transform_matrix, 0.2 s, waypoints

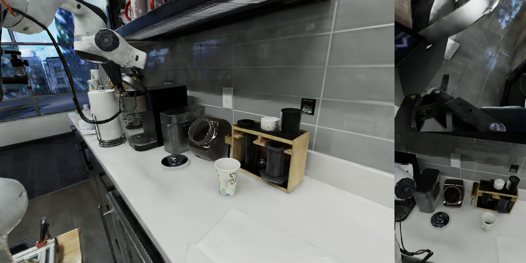R 536 530 446, 49 84 -24, -26 41 88, 88. Camera 228 -463 445, 51 79 -34, 83 -56 -6
matrix: -0.831 -0.260 0.491 0.536 0.366 0.408 0.836 0.530 -0.418 0.875 -0.244 0.446; gripper: 0.088

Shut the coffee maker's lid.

matrix: -0.844 -0.259 0.469 0.529 0.349 0.399 0.848 0.525 -0.407 0.880 -0.246 0.445
